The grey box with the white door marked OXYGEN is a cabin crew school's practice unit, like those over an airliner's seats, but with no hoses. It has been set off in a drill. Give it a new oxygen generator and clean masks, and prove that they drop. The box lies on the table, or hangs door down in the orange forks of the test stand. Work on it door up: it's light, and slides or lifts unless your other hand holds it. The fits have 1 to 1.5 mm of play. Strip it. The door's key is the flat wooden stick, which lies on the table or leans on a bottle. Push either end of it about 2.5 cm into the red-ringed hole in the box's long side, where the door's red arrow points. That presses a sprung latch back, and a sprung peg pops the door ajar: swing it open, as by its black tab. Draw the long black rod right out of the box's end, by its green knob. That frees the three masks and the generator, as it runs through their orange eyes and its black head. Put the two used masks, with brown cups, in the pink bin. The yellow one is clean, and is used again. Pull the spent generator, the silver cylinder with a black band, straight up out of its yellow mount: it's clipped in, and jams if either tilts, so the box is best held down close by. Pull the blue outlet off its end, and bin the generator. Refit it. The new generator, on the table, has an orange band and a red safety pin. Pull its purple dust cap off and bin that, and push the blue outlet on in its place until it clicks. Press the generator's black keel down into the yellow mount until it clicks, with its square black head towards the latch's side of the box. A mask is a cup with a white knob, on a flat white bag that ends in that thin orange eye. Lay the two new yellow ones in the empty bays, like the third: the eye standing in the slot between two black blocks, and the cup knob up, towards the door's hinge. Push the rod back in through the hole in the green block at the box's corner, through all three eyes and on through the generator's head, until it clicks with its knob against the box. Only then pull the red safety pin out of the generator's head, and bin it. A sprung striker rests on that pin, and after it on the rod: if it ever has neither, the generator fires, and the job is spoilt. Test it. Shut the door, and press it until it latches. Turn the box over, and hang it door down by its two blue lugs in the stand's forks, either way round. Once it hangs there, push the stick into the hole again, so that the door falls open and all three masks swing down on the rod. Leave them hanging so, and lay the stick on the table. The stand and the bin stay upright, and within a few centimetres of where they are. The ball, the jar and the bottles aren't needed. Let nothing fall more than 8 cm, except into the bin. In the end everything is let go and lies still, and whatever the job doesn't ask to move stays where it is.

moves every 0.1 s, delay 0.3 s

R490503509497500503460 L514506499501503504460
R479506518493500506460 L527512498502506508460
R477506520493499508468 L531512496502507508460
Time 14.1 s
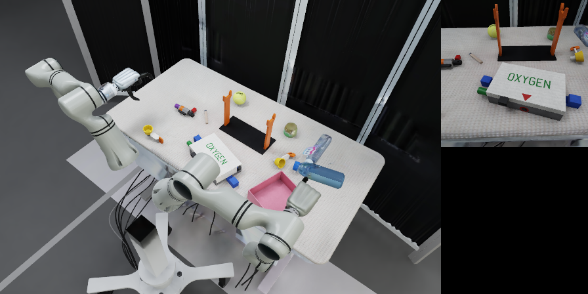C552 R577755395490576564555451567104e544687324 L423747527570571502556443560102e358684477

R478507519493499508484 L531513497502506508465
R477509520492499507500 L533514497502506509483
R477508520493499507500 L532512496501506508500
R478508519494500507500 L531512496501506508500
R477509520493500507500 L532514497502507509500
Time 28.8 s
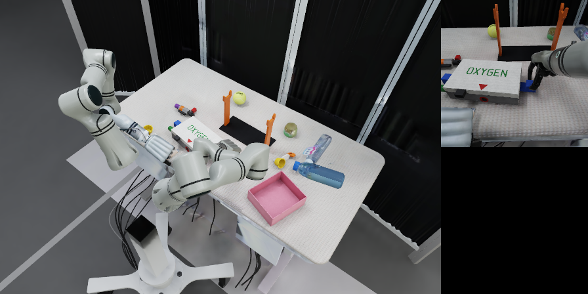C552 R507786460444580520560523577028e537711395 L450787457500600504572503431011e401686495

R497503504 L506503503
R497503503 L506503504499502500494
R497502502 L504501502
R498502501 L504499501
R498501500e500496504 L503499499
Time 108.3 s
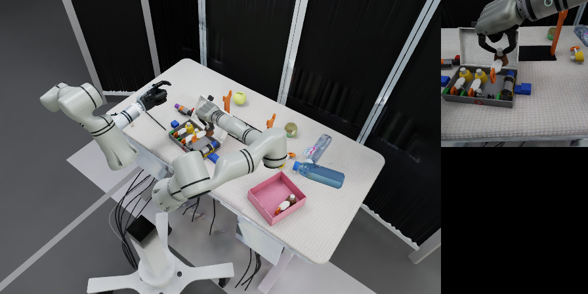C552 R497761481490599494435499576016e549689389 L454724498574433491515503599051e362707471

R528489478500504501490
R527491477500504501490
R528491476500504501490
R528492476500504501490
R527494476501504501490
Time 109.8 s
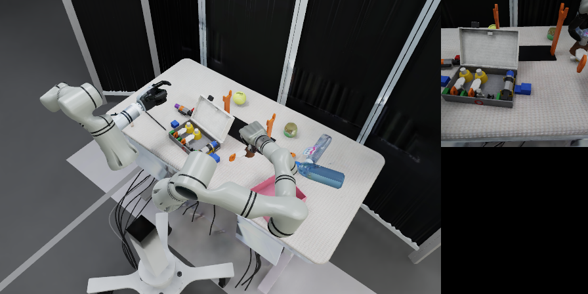C552 R539753445485599498453495588016e550697339 L454724498574433491515503599051e362707471

R524511477500504502490
R524511478500504502490
R524512478501504502490
R523513478501504502490
R522514479500504502490
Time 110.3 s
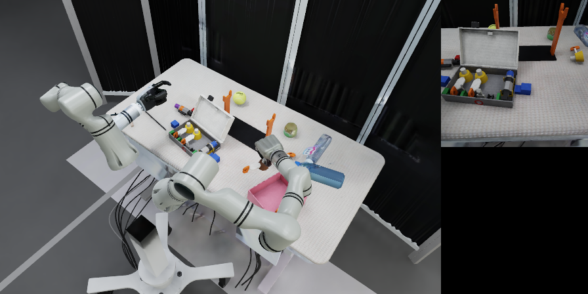C552 R552757435482598499458493591016e545702332 L454724498574433491515503599051e362707471

R522515480500503502490
R520514482501503502490
R511508490
R503510498
R501514500
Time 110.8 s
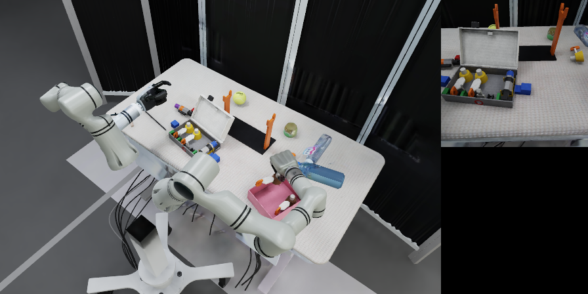C552 R566766422480598501465492593016e542707330 L454724498574433491515503599052e362707471

R500515500
R499513500
R499511501
R499509501
R499507500
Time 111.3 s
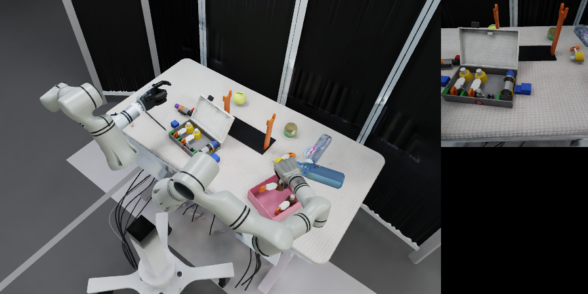C552 R568772420480598502467491594016e541711332 L454724498574433491515503599052e362707471

R499507500
R499507500
R499507501
R499504501
R498501501
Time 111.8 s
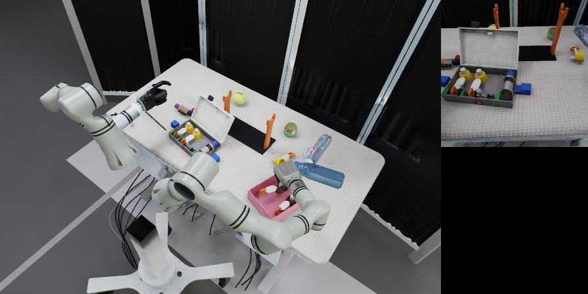C552 R569777420480598502467491594016e541713334 L454724498574433491515503599052e362707471

hold
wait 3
R499500500500500500524
R500500500500500500524
R500501500500501500513
R501501499
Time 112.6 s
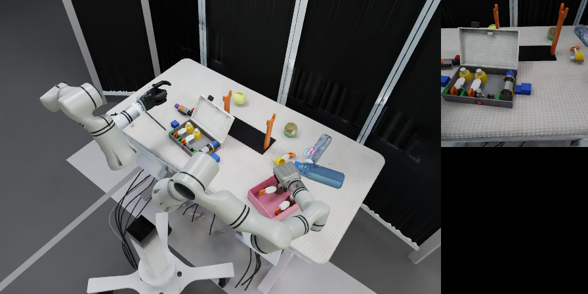C552 R569778420479598502466491594016e541714335 L454724498574433491515503599052e362707471

R500501499
hold
hold
hold
hold
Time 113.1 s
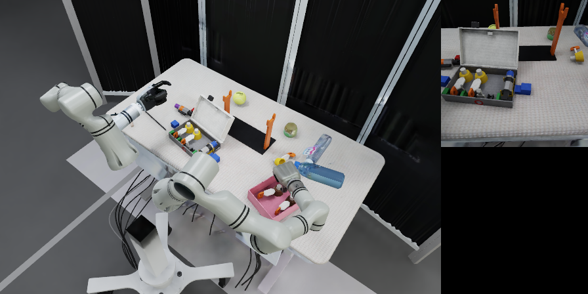C552 R568778420480598502467491594028e541713335 L454724498574433491515503599052e362707471

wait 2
R499486501500500500515 L506500496507504503460
R498472502500499500515 L511501492514507505460
R494472505500498499508 L513501490517508506470
R490479508499498499500 L513501490516508506488
R482489513498497498500 L513501490516508506500
R477496517498496497500 L512502490517508506500
R474500518498495498500 L512503490517508506500
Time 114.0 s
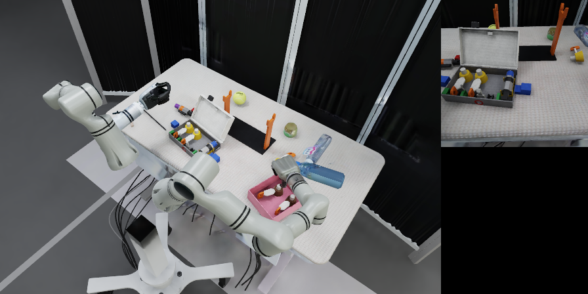C552 R565769422479598502465491593039e541709332 L458724495576441473524487596001e364706474

R474501519498495498500 L511504490516508506500
R473501520498495498500 L511505490516508506500
R473500520498495498500 L511507490517508506500
R474500520498495497500 L510508490517509506500
R474500520499495497500 L509509491516509506500
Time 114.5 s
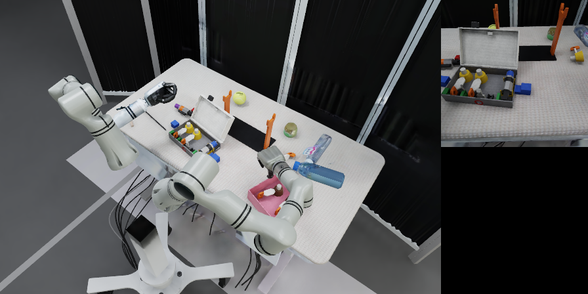C552 R554767430481598497459495591039e543707332 L464725490576459450538466586000e368704478

R473501520499495497500 L508510491516508507500
R473501520498495498500 L507511491516508507500
R473500521498494498500 L506512492516508506500
R474500521499494497500 L506514493517508506500
R472500521499494497500 L506514493517508506500
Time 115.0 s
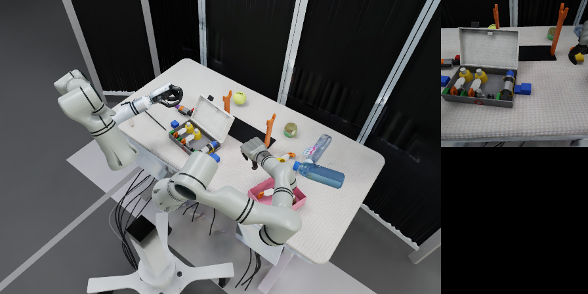C552 R538768440484598492451500587039e547705339 L469730485570488430556448564000e373701484

R472500520498495497500 L505514494516508506500
R473500521499495497500 L504515495516509507500
R474500521499494497500 L503516496516509507500
R473500521498494498500 L502517498517508506500
R473500521499494497500 L501517498517508506500
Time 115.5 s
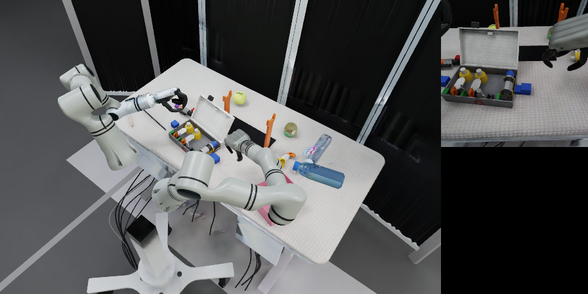C552 R523769451488598487444504583039e553699353 L472737482559517421569439539000e378698487

R473500521499494497500 L501517499516508506500
R473500521499494497500 L500517501516508507500
R473500522499495497500 L499518502516508507500
R472500522499495497500 L498518503516508506500
R475504519499495498500 L498519504516508506500
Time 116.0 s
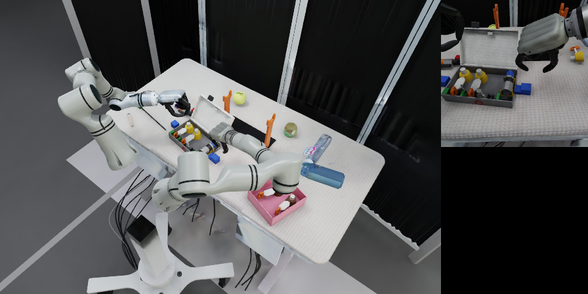C552 R509769460492598482437509577039e554691373 L473745481544546423580440510000e384693491

R478509516499495499500 L497518505517508507500
R483518512499497499500 L496518507517508507500
R485522510499497499500 L496518509516508506500
R492514505 L495518510516508506500
R496503501 L495517510516509507500
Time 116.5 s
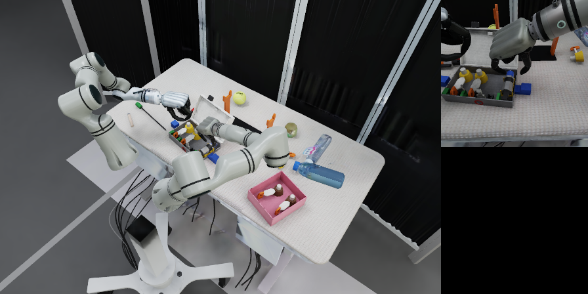C552 R497773470496598479431512572039e549687390 L472755483527572436585451482000e389688493

R500499502 L494516512516508507500
R501499502 L494516514517508506500
L493516515516508506500
L493515516516508506500
L493515518517508507500
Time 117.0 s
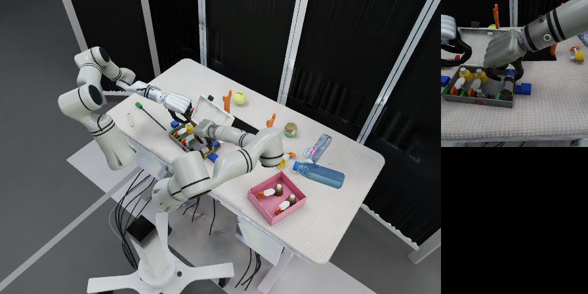C552 R493777471497598478430513570039e546692394 L469763489510590457585470458000e394684495

L493514517516508507500
L496508511509505504500
L497510506504502502500
L498513504503501501500
L498514501503502501500
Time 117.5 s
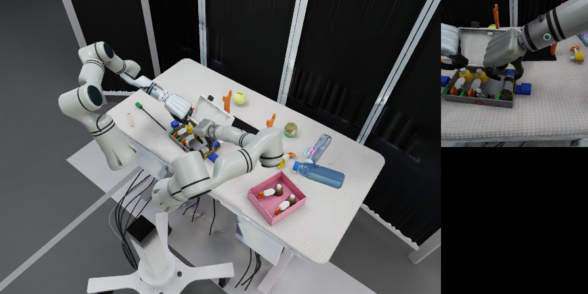C552 R494777471497598479430513570039e546692394 L466770496497598481581491442000e399679496

L498511501502502501500
L499509501502501501500
L499508501
L499508501501501501500
L498509501502501501500
